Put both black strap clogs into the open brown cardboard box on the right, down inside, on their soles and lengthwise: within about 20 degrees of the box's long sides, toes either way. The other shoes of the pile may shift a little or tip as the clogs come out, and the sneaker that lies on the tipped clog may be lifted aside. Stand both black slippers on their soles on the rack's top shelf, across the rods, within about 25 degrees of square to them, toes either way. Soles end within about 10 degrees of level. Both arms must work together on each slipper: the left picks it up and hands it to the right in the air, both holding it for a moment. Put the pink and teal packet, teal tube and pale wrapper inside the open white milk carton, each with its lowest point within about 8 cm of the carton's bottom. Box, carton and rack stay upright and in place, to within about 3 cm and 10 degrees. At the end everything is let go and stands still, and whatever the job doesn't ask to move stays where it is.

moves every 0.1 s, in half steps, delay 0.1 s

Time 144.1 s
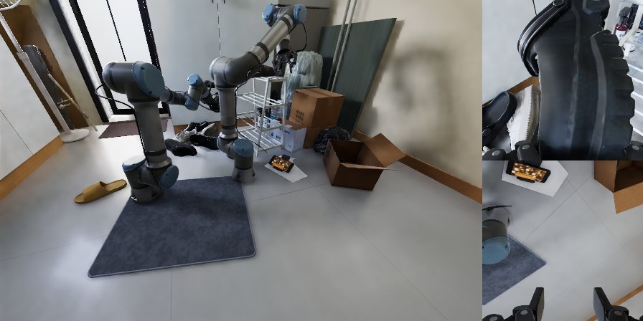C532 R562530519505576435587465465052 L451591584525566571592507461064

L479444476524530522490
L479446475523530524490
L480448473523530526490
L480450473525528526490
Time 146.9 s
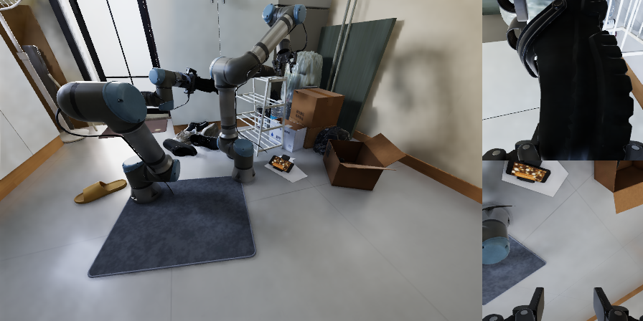C532 R562530519505576435587465465052 L435546552544525586477596484064

hold
R489502510504498501500
R463504536511494505500
R419506573525488508500
R374504608536482513500
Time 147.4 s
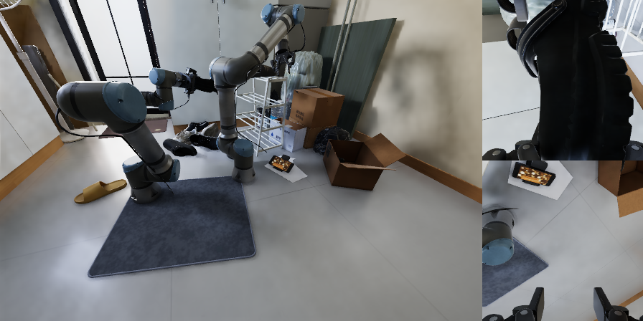C532 R558531523505578438588468466052 L435546552544525586477596484063

R330502626545476517500
R291492629550470524500
R259480615552466531500
R242466593551462537500
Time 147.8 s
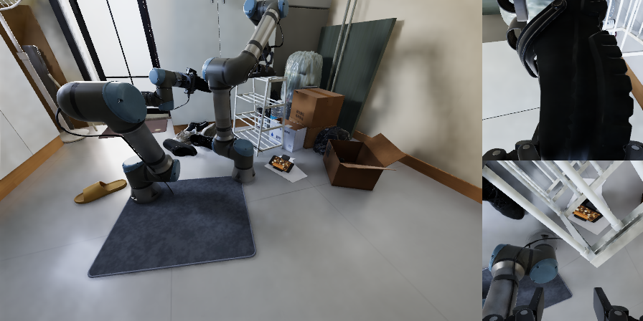C532 R532531542503591459595484472052 L435546552544525586477596484063

R238456563546462540500
R252448532540462540500
R283446506532466538500
R332452489524472530500
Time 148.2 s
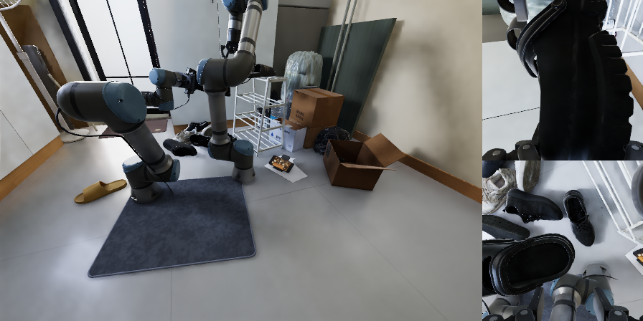C532 R485524556486598486599513495052 L435546552544525586477596484063

R394466487514482520500
R452484493506492508500
R488494499
hold
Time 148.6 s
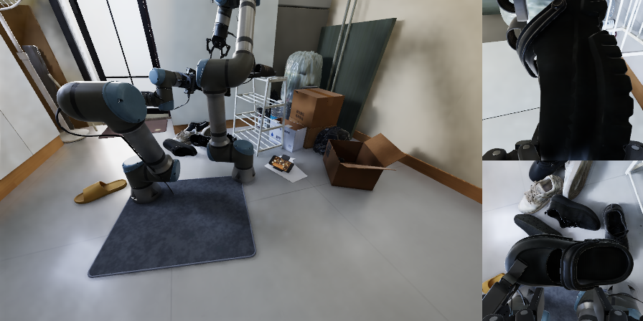C532 R462518554473596494596527510052 L435546552544525586477596484063

hold
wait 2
R498508500
R492532500
R484564500
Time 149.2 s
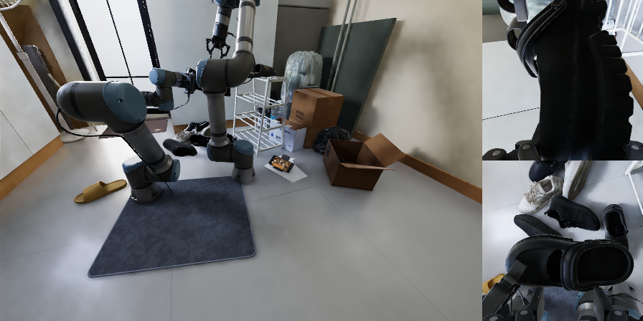C532 R462518554473596494596527510052 L435546552544525586477596484063

R476592496500500498500
R473606492
R476602488501500496500
R484574490
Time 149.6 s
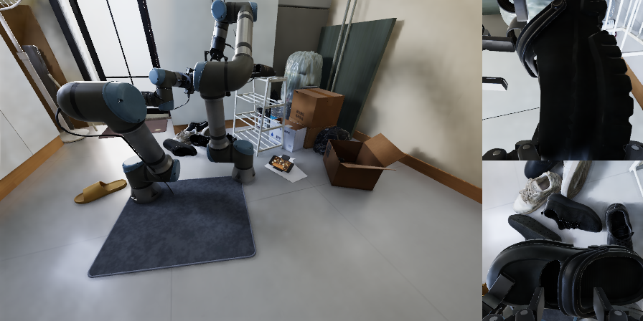C532 R458535553474596494596526510052 L435546552544525586477596484063

R493534494
R499508498
hold
hold
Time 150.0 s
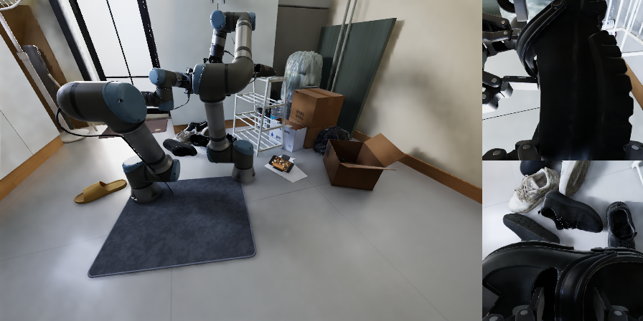C532 R457541552475597495596525510052 L435546552544525586477596484063

hold
R500500500500500500460
R500500500500500500460
R500500500500500500460
R500500500500500500464
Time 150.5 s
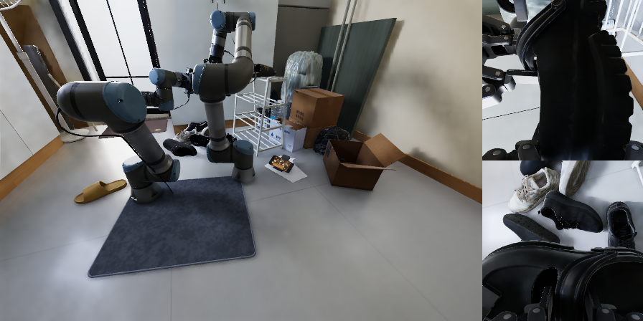C532 R456541552475597495596525510029 L435546552544525586477596484063

R502500500500500500478
R502500500500500500478
R502500500500500500478
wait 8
L498500500500500500525
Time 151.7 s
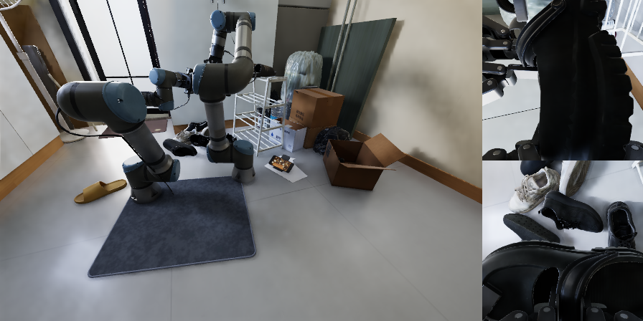C532 R457541552475597495596525510022 L435546552544525586477596484063

L498500500500500500525
L498500500500500500525
L500500500500500500520
L500500500500500500509
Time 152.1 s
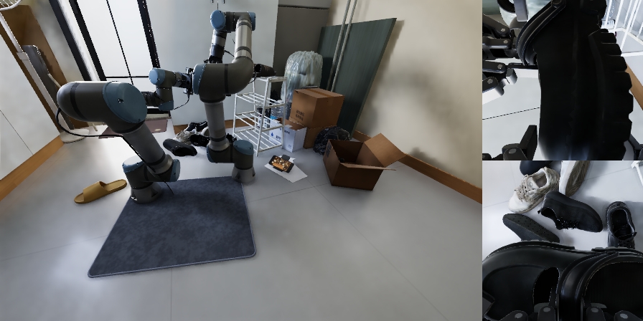C532 R457541552475597495596525510022 L435546552544525586477596484079

hold
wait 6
L496496491
L491492479
L486490472
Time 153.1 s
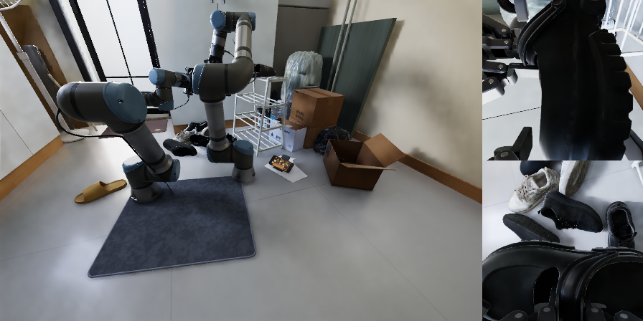C532 R457541552475597495596525510022 L434546551544525586477596484088

L486492472
L490494481
L490494481
L489494479
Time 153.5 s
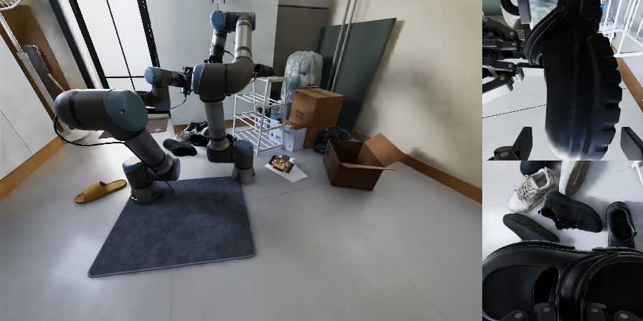C532 R457541552475597495596525510022 L432544546544525586477596484088

L484492472
L484492472
L484492474
L486492474
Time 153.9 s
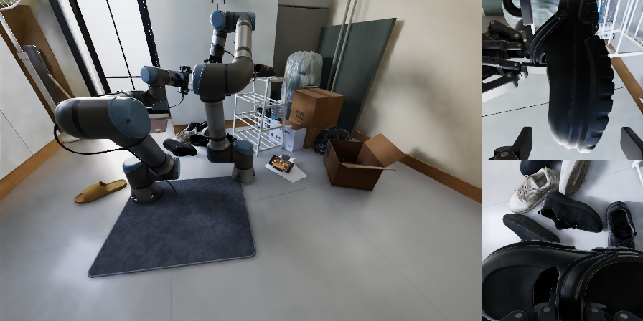C532 R457541552475597495596525510022 L430543542544525586477596484088

L486492474
L479462458
L470434444
L466410434
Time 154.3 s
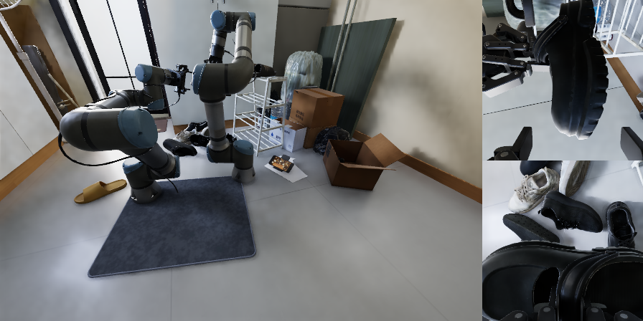C532 R457541552475597495596525510022 L426539535545525586477596484088

L468414437
L477432451
L482450465
L492476484
